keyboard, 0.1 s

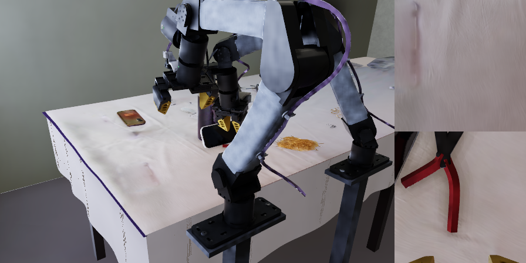R 109 356 908, 16 96 22, 87 -3 -48, 24. L -33 242 761, -16 92 37, 91 -1 41, 92. Camera 448, 0 38 93, 100 0 0

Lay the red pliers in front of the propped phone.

-
